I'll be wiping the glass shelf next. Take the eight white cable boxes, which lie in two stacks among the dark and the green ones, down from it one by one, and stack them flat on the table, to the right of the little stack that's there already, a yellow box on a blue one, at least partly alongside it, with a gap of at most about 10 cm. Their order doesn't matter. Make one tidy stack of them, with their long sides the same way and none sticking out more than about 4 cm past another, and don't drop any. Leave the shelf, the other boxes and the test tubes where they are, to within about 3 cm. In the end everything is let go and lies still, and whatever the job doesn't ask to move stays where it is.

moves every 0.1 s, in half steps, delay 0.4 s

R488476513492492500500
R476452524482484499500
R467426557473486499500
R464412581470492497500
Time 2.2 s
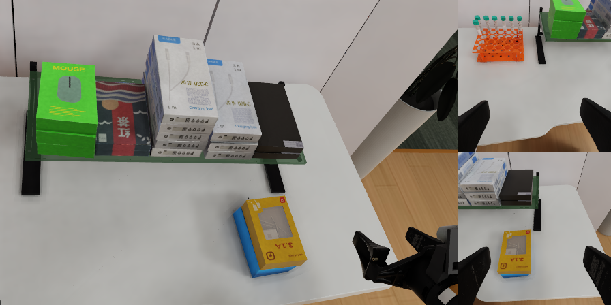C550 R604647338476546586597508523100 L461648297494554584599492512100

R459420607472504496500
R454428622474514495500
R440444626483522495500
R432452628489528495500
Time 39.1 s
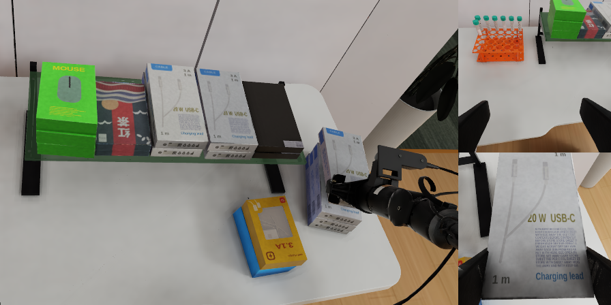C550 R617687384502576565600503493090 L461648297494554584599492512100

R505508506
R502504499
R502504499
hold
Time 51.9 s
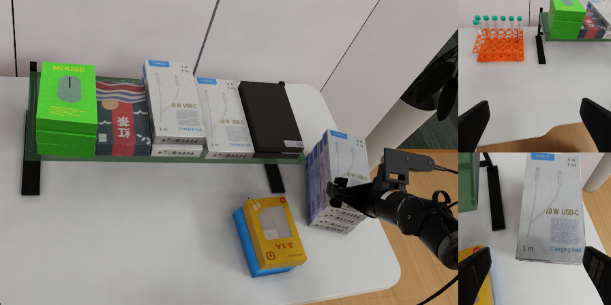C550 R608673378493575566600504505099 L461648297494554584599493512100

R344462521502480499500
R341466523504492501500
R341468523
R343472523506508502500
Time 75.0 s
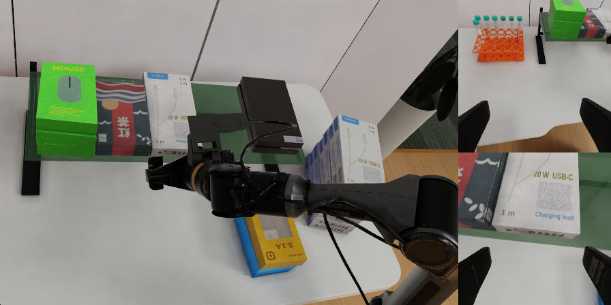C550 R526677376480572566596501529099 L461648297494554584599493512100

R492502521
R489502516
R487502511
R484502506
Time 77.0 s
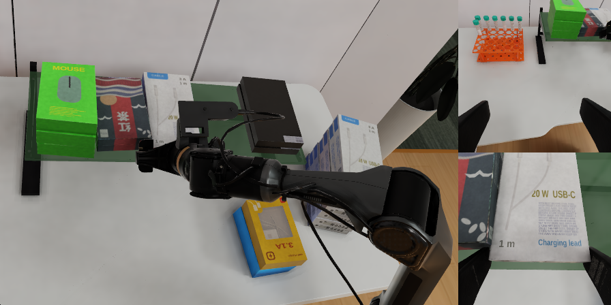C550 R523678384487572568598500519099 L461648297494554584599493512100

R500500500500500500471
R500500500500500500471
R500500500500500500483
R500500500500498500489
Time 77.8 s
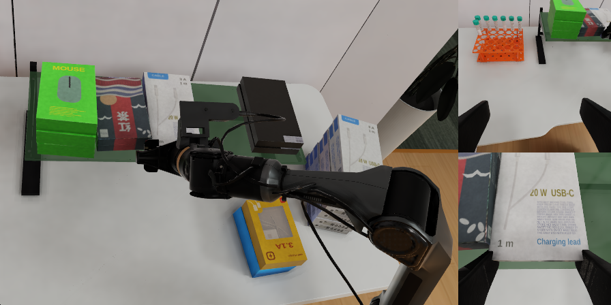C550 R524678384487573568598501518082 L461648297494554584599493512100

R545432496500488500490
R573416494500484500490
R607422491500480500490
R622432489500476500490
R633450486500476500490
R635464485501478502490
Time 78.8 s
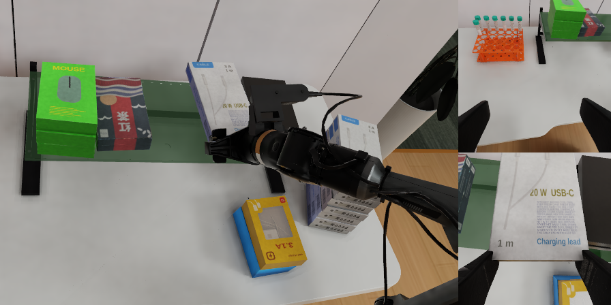C550 R550661383480574564596501529082 L461648297494554584599493512100

R637484488503512503490
R638488490505518504490
R632500490506528502490
R626514491504534501490
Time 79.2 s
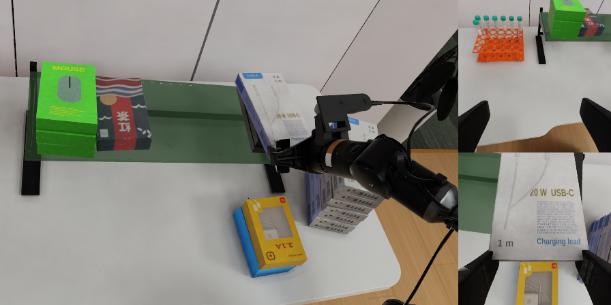C550 R575658380479575562596502529082 L461648297494554584599493512100

R609530492504538501490
R595540496504536499490
R570540502508528500490
R553538505508522500490
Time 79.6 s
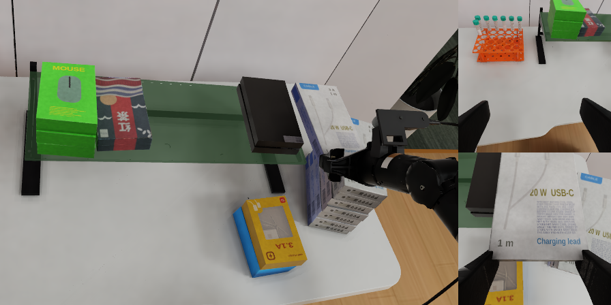C550 R599657379487575564599504516082 L461648297494554584599493512100

R531532509508512500490
R518530509508508500490
R508522509506504500490
R503514505
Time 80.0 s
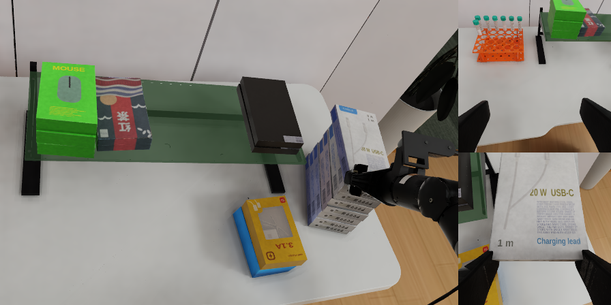C550 R616666376501576565600503494082 L461648297494554584599493512100

R501508502
R501506502
R501506502
R501506502
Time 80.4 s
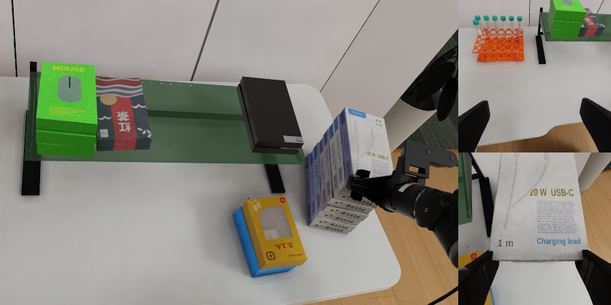C550 R618669378503574568600504491082 L461648297494554584599493512100

R501504502
hold
hold
hold
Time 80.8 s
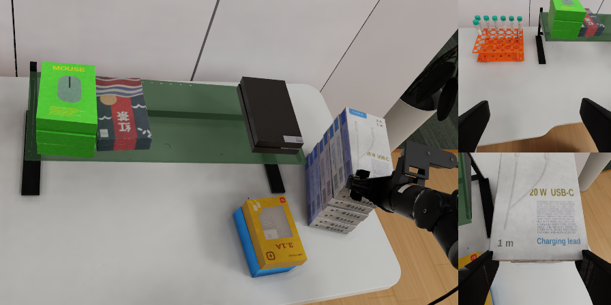C550 R618669378503573568599504491082 L461648297494554584599493512100

hold
hold
hold
R500500500500500500519
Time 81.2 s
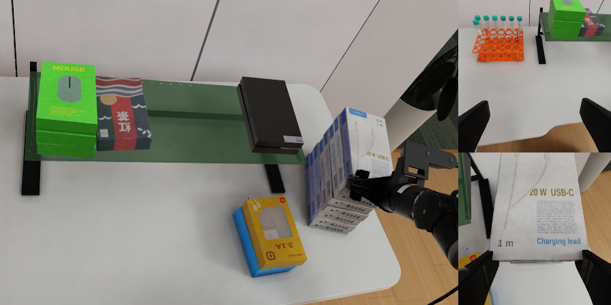C550 R618669378503573568599504491082 L461648297494554584599493512100

R500500500500500500519
R500500500500500500513
hold
hold
hold
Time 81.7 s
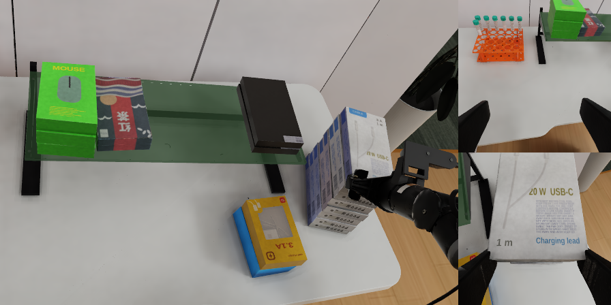C550 R618670378503574567599504490098 L461648297494554584599493512100

hold
R500476500
R500456500
R500432494
R499416487
R497418466
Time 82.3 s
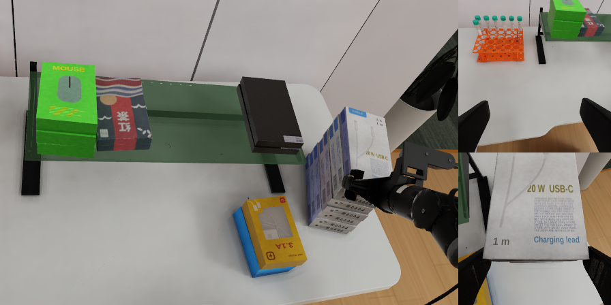C550 R618670378503574567599504490099 L461648297494554584599493512100

R495426446
R494438434
R493444429
R494462450
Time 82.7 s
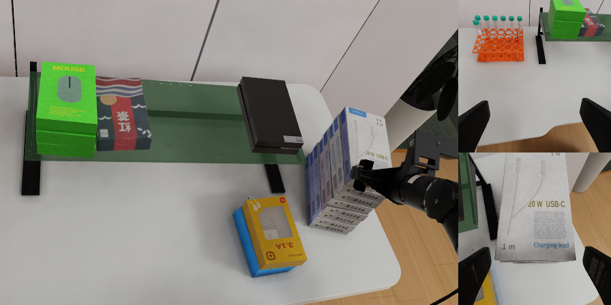C550 R618659377503573568599504490099 L461648297494554584599493512100

R494478471
R495488488
R497492495
R497492497
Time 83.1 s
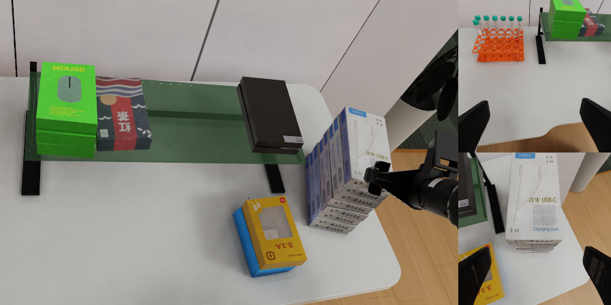C550 R618650368504573568599504490099 L461648297494554584599493512100

R497492497
R497492497
R496494499
R496498499
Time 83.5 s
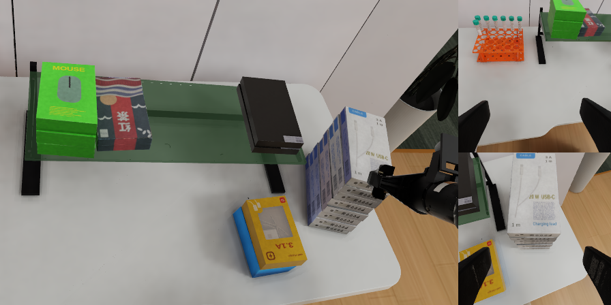C550 R617649366504573568599504490099 L461648297494554584599493512100

hold
hold
hold
hold
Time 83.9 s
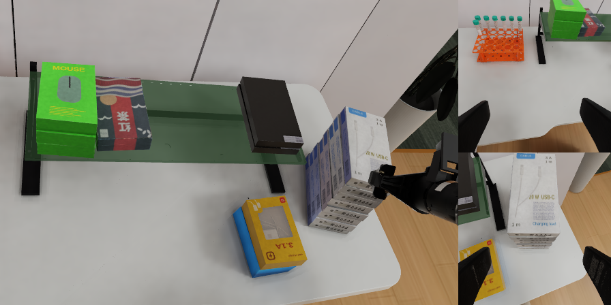C550 R617648366504573568599504490099 L461648297494554584599493512100

hold
hold
hold
hold
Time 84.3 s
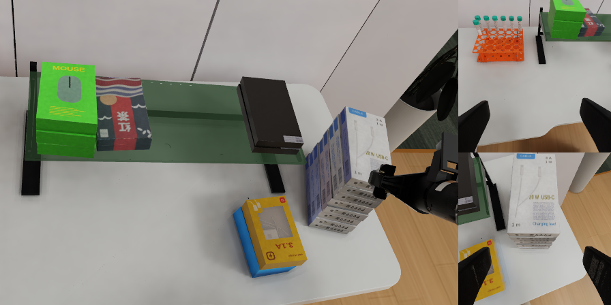C550 R617648366504573568599504490099 L461648297494554584599493512100

hold
hold
hold
hold
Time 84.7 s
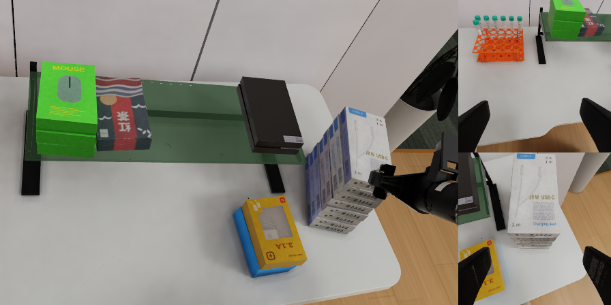C550 R617648366504573568599504490099 L461648297494554584599493512100

hold
hold
hold
hold
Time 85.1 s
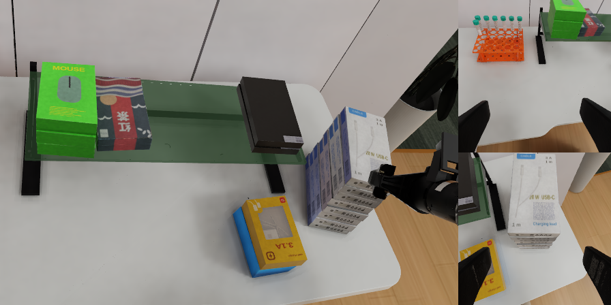C550 R617648366504573568599504490099 L461648297494554584599493512100

done
